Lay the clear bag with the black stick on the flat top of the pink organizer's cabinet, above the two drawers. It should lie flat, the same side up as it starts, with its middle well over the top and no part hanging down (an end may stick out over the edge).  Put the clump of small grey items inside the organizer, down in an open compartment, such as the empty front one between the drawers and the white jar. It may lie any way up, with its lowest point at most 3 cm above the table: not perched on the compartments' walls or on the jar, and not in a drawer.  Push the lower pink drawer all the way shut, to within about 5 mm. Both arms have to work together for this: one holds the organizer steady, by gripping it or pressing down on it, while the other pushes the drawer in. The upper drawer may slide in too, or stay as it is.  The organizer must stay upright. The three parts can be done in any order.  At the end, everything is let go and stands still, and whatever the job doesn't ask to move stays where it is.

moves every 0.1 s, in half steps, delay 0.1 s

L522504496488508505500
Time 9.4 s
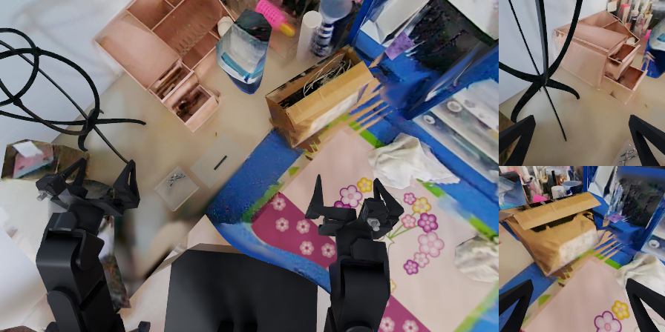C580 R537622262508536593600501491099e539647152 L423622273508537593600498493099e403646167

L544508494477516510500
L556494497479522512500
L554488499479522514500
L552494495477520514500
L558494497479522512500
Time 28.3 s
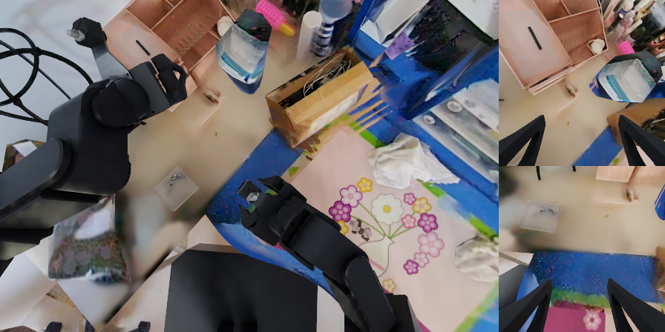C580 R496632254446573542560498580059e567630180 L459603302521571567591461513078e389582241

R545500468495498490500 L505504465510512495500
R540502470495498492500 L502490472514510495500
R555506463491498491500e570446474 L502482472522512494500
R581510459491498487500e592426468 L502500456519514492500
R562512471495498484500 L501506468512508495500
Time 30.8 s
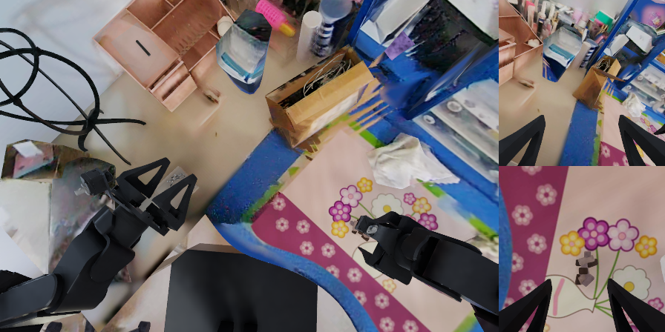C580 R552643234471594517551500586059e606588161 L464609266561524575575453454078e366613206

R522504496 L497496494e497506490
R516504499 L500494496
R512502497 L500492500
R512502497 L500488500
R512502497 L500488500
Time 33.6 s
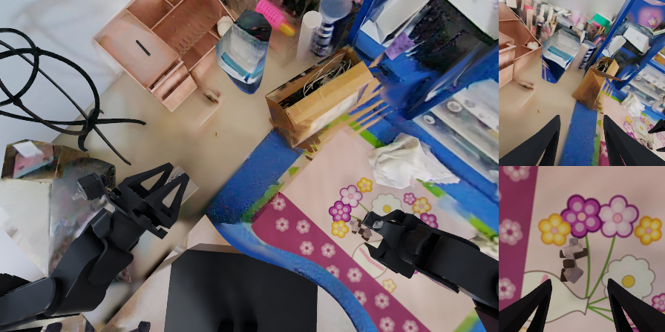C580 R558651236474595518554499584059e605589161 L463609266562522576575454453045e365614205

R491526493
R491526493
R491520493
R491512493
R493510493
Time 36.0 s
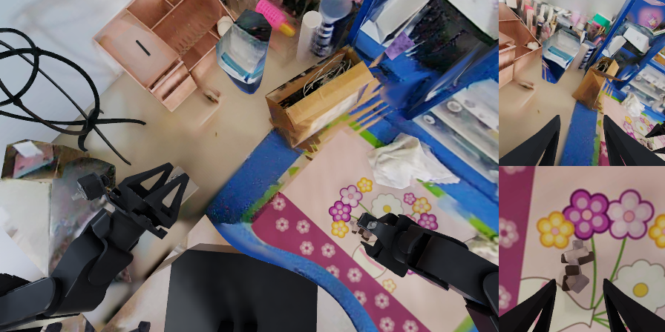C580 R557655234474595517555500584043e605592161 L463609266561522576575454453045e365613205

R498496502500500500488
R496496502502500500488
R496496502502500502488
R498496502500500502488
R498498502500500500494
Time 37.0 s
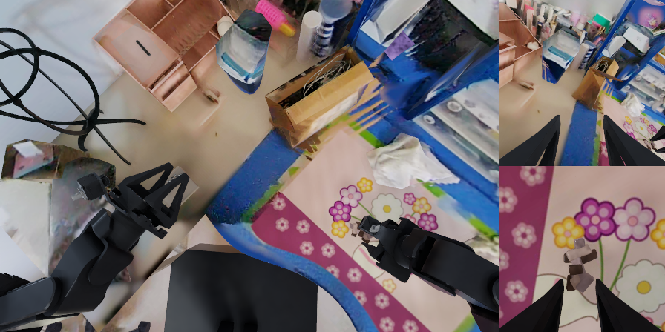C580 R555648233469593517554502584034e605590160 L463609266561522576575454453045e365613205

R419432539528492526500
R419444533524490524500
R426454531522492522500
R431452534524494520500
R431448534524494520500
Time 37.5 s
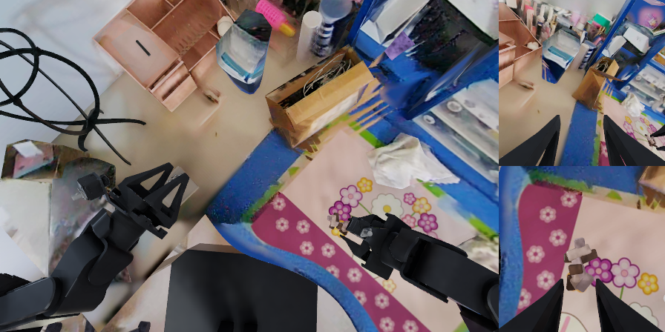C580 R538639240450581530550499587034e603595161 L463609266561522576575454453045e365613205

R430450530522492522500
R433448532524494522500
R433446538526494520500
R433446534524494520500
R433448536522494520500
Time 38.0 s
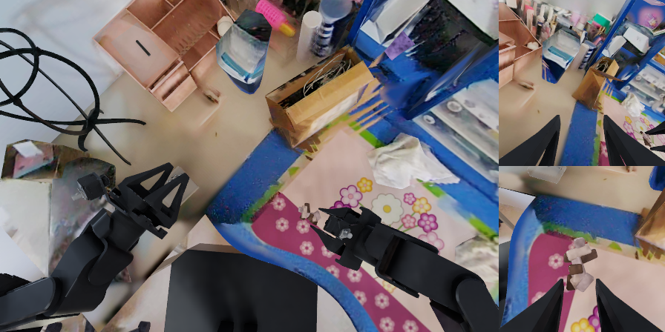C580 R521633245435566538547495588034e597605165 L463609266561522576575454453045e365613205

R435450540522494520500
R436450544522494520500e455550536
R438456548520496518500e451548540
R443462555520500518500
R447462557519498516500
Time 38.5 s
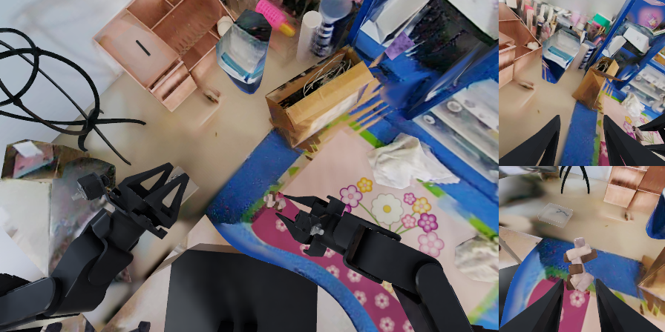C580 R504627253424548544544489589034e587616172 L463609266561522576575454453045e365613205

R465470539511498511500
R463474539511498511500
R452472544513498513500
R438470552514496517500
R455472536511496511500
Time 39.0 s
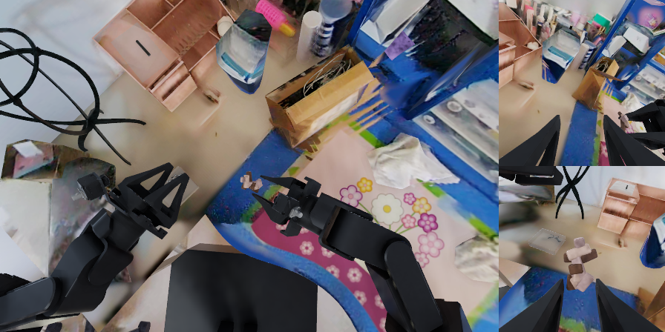C580 R492622262418534546543485589034e577622180 L463609266561522576575454453045e365613205

R463478539511498509500
R459478542513498511500
R450476543511498513500
R459476532509498509500
R472482529506498505500
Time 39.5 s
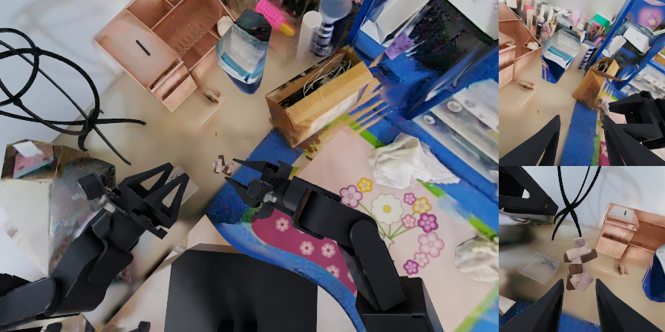C580 R482620268414523546543483589034e568626187 L463609266561522576575454453045e365613205

R478484528506498503500
R478484526506498503500
R480484522506500503500
R483484518
R485482517506498501500
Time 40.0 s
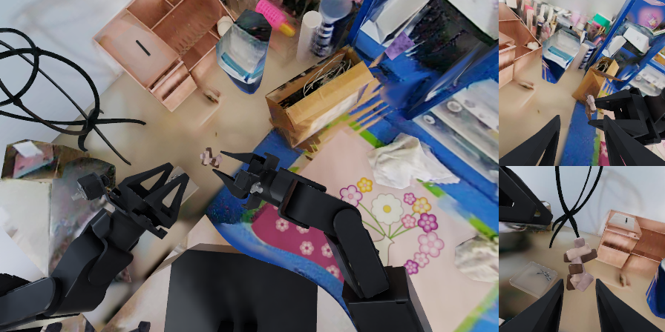C580 R477621272413520546543483589034e564627191 L463609266561522576575454453045e365613205

R488482519506498501500
R488482521
R487482517504500502500
R491482513
R499482510
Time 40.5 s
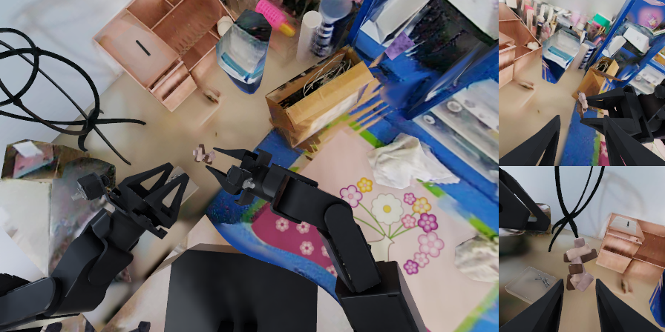C580 R474620273413518545542482589034e561627193 L463609266561522576575454453045e365613205

R501482510
R501482510
R501482510
R501482510
R501486508
R500494504
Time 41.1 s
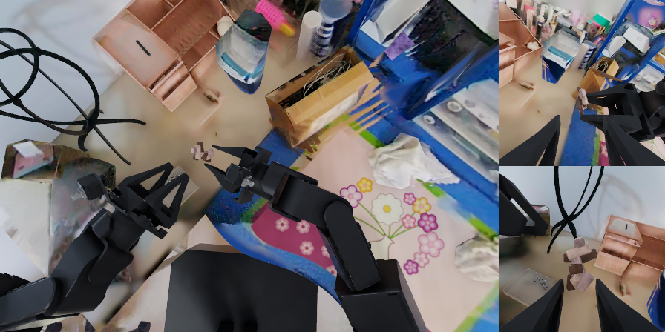C580 R474619274413518546543481588034e561627194 L463609266561522576575454453045e365614205

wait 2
L509504511
L516506521
L516508527
L512512517
L509514513
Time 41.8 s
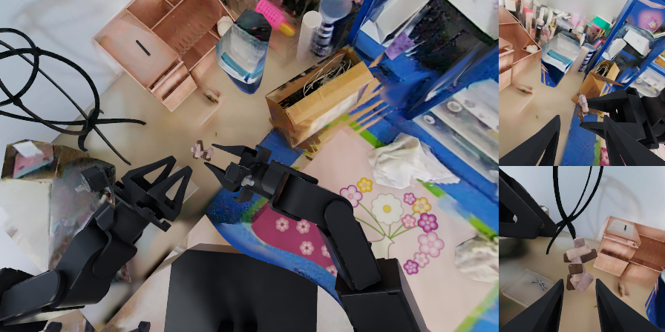C580 R474618275413518546543481588034e561627194 L465608269561522576575454453045e367614207

L511512513
L513510515
L513510515498502500500
L511512515
L509512515
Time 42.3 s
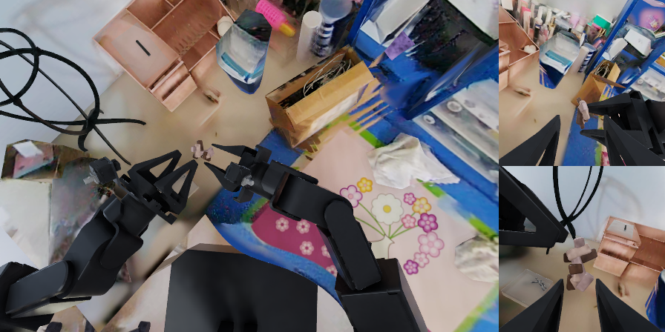C580 R474618275413518546543481588034e561627194 L467609272562521576575454452045e369614209

L509510509
L506508503
L504508502
L504508502
L504508502
L504508500
L504508500
L504508500
L504508500
L504508500
L504508502
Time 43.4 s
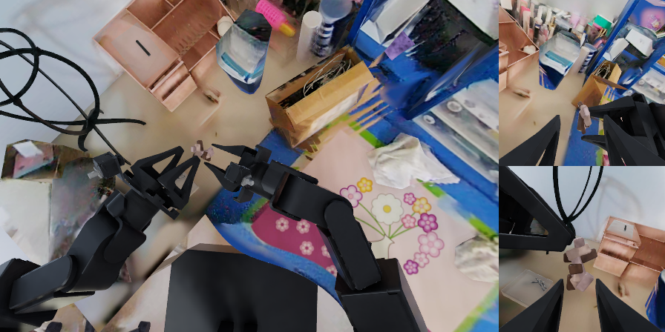C580 R474618275413518546543481588034e561627194 L468610273562522576575454452045e370614210

L502504502
hold
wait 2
L502502500498500500493
L502504502498500500493
L502502502500500500486
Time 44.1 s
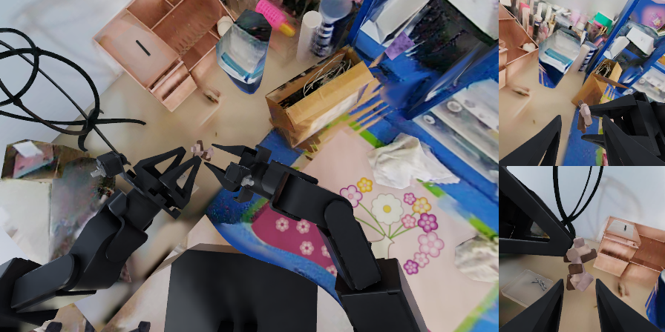C580 R474618275413518546543481588034e561627194 L468610273562523575575454453038e370614210

L500502502500500500486
L500500500500500500486
L500500500500500500486
L500500500500500500487
L498500500500498500489
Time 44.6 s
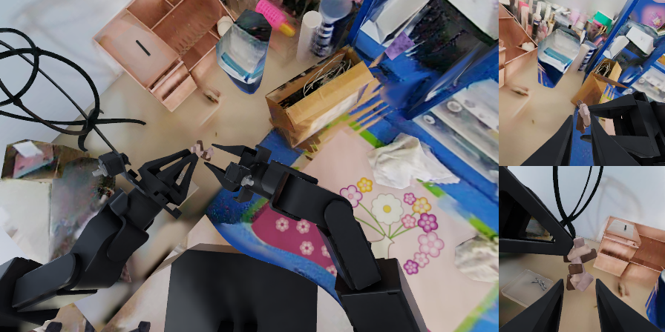C580 R474618275413518546543481588034e561627194 L468610273562523575575453452018e371615210

L498500500500498500490
L500500500500500500493
hold
hold
R500498500502500502519
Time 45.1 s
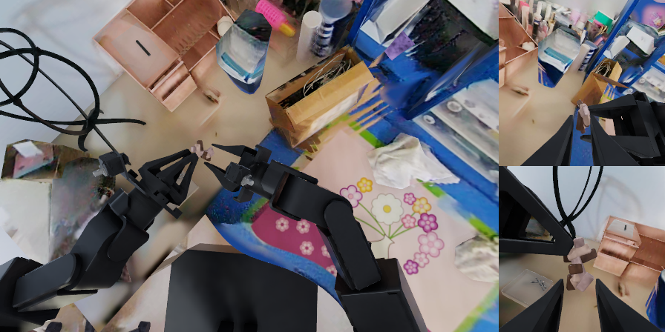C580 R474619275413518546543481588034e561627194 L468611273562523575575453453018e371615210

R500498500502500502519
R500500500500500500513
hold
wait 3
R513502493 L487480509497502516490
R527502486 L475460516495504531490
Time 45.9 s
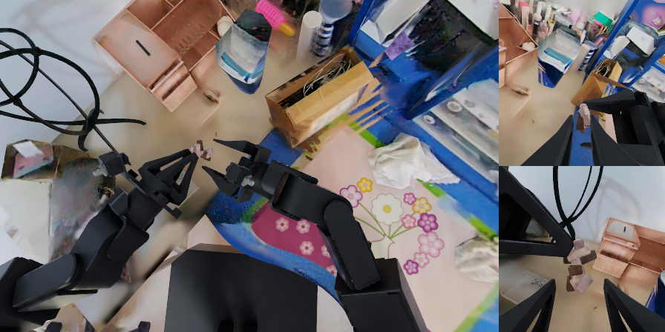C580 R474618275413516546543480588051e562627193 L468613273561530573576455454018e371611213

R538504479 L480444546501504536490
R546502478 L491462563501506536490
R542510474 L500494574493504539490
R538514471 L495504585493500539490
R526510480 L501498556498500522490e521466534
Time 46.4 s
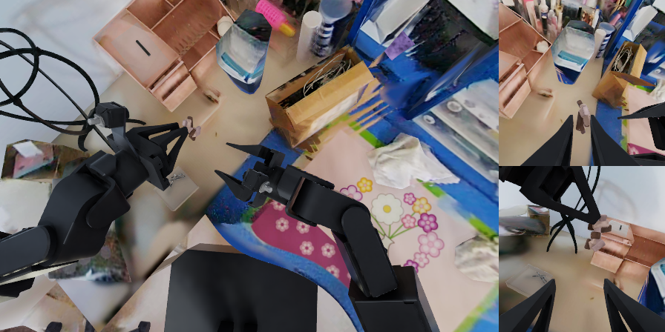C580 R482617272413516546542479588051e567626190 L465605287552552568585480451018e372593227

R517508486 L499498554498500522490
R505506490 L501510558491504531490
R505506490 L499492556498500522490
R505506490 L497484562500498522490
R505506490 L499506560493504533490
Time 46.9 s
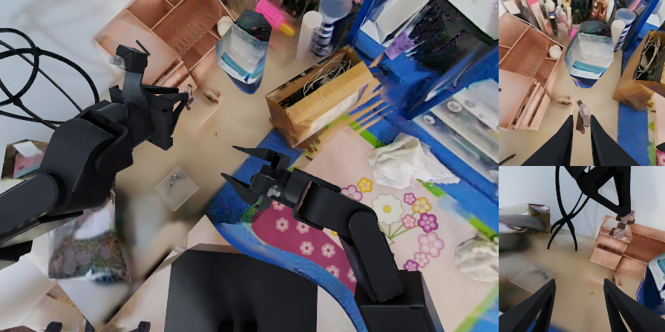C580 R483618271413517546543479588051e568625189 L465605298542564564586495449018e378581236

R505506490 L499500554496500522490
R505508490 L495488561500498522490
R505508492 L497506562493502533490
R505508494 L497502556496498522490
R506506495 L501496558499498516490e542482520
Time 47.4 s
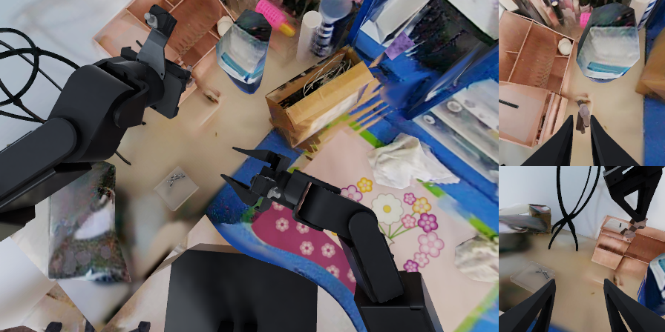C580 R483618271413516546543479588051e568626188 L466604312527575560584512447018e387571243

R506506495 L497514560496502520490e548486520
R506506495 L494516575496496518490
R506504495 L499508576498498518490
R502502496 L495516577498500520490
L489526579496496520490
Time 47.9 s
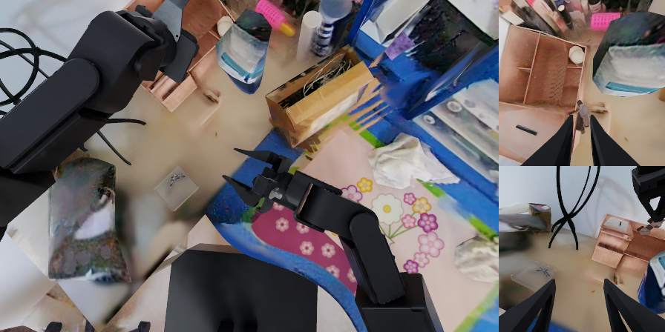C580 R484618270413517546543480588051e569626188 L467607327517581556578524442018e400566248

L487518555497494514490
L488526547499494508490
L496536543501498506490
L488546543499494508490
L494532525499498506490
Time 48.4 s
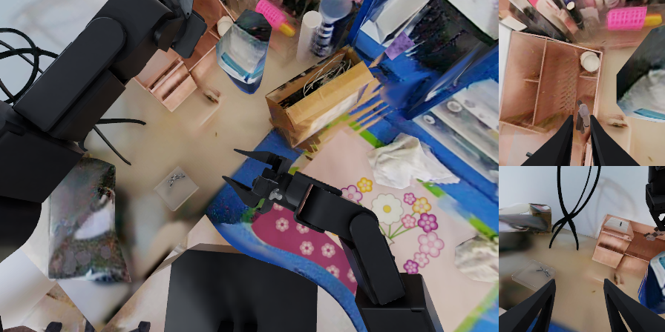C580 R483618270413516546543480588051e569626187 L467614338511582556576529442018e413563250

L493530517
L493530513
L493532511
L501532506
L500532502
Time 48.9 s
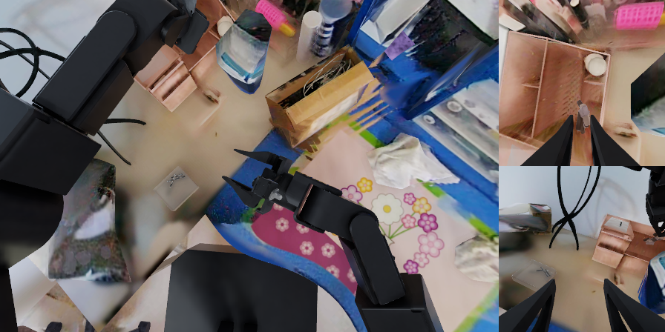C580 R483618270413516546543480588051e569626187 L466618342510582556577530443018e420563251

L498532502
L498530502
L500530502
L500528500
L500524498
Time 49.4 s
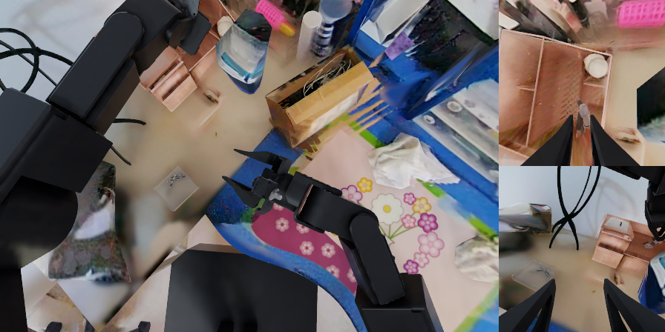C580 R483618270413516546543480588051e569626187 L466621344510582556577530443018e423564251

L498518496
L500516496
L501514494
L501514494
L501516494
L504516496
L501516494
L501514494
L503514494
L504514496
L502514496
L501514494
L506532495500500500490
L508548499504500496490
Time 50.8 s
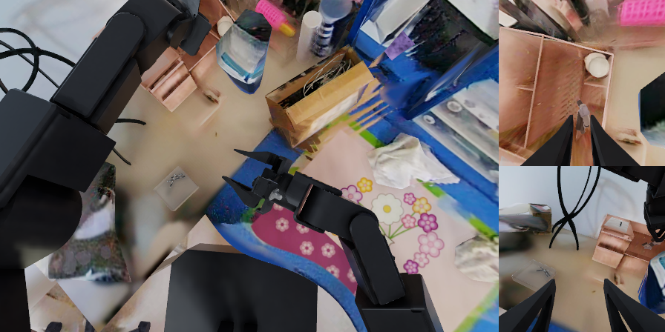C580 R483618270413516546543480588051e569626187 L466622345510582557577530444018e425565251

L505548494
L499546492
L500536496
L500536498
L503538494
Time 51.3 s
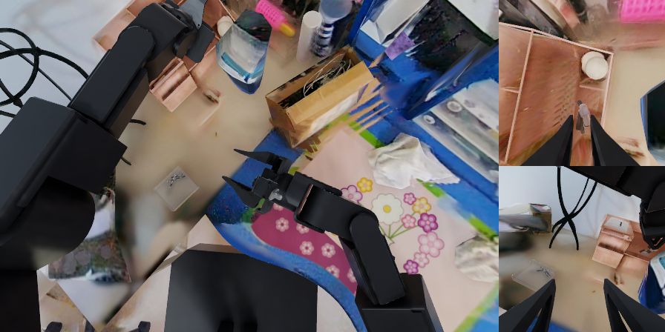C580 R483618270413516546543480588051e569626187 L467629345512581558578529444018e427568250

L499536494
L497532494
L497526494
L499528494
L501530494
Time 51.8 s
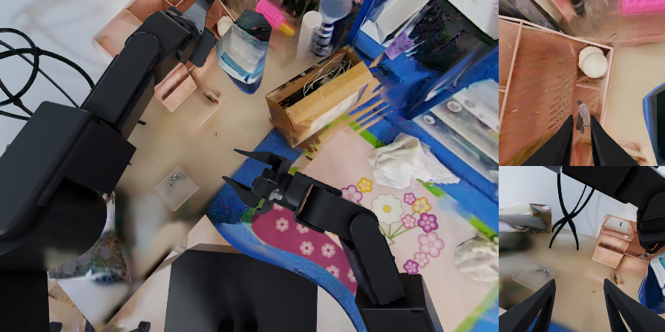C580 R483618270413516546543480588051e569626187 L466633345511581558578529445018e431569250

L501528494
L499522494
L497516494
L499514494
L501514494
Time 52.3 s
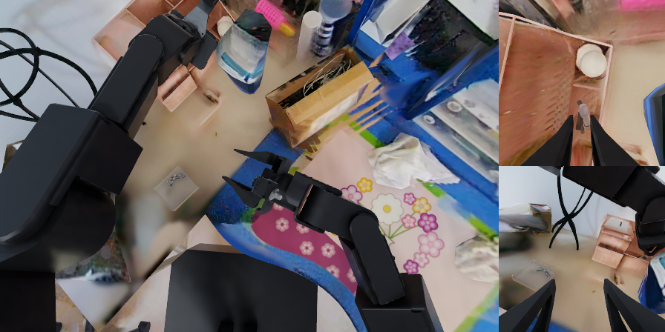C580 R483618270413516546543480588051e569626187 L467634345511581558578529445018e433569249

L503514494
L503514494
L501514494
L501514494
L501514494
L501514494
L501514494
L501514494
L501514494
L501512494
L502508496
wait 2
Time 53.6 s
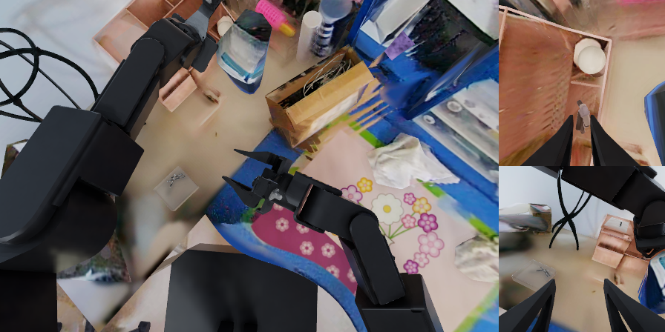C580 R483618270413516546543480588051e569626187 L466636344510581557578529444018e433570249

hold
L502500500500502500514
L502500500500502500509
L500498500500500500507
hold
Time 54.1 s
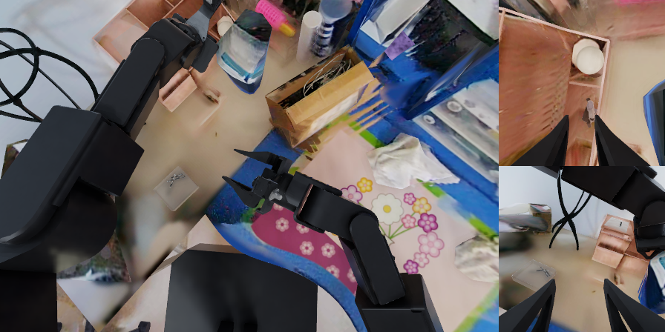C580 R483618270413516546543480588051e569626187 L467636344511581557577529444027e433570249

hold
hold
L502472502
L504446502
L506414503
